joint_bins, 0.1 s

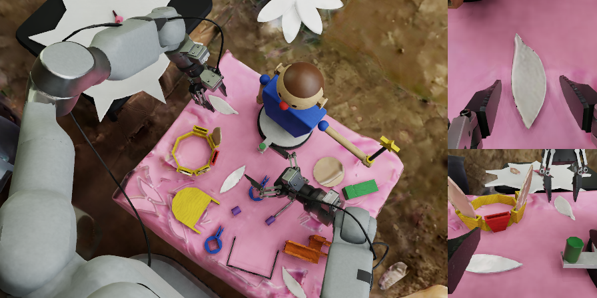R joints -38 77 -7 51 13 19 -65, 435 116 83, 1 97 -26, 100 -1 0, 100. L joints 1 -48 70 -40 -36 -19 58, 514 313 18, 3 -50 -87, -100 -6 0, 56. Camera 158 -1 1275, 20 16 -97, 64 -77 0

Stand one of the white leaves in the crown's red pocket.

128 128 128 128 128 128 128 255 129 127 128 130 128 128 128 144
